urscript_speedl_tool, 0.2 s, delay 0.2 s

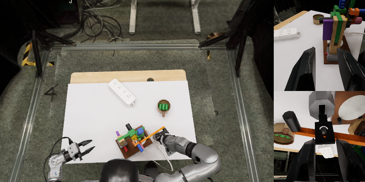R 111 1040 179, -28 87 40, -87 -5 -49, 28. L -229 978 122, 84 25 49, 50 0 -86, 28. Camera 1196, -1 92 38, 100 1 0

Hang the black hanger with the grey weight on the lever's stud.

speedl(in_tool([0.001, 0.001, -0.003, -0.04, 0.02, -0.02]), a=5) # right
rq_move(255) # right
speedl(in_tool([0.000, 0.000, 0.000, 0.00, 0.00, 0.00]), a=5) # left
rq_move(164) # left
